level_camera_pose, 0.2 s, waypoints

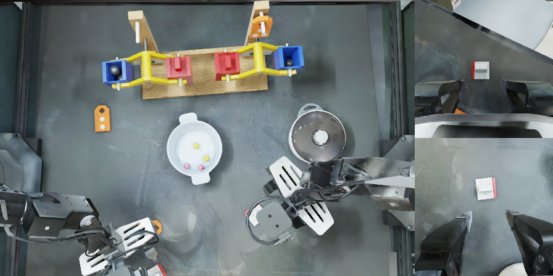R 130 786 -48, -35 90 -27, -58 2 82, 45. L -149 800 -170, 30 78 -55, -87 -1 -49, 49. Camera 857, -1 99 12, 100 1 0
R532697238465590473442502582045 L463700207530578445413499451049

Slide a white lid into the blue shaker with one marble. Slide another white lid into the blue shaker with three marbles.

R530696237463589473442501582046 L465699206532577445413500450048
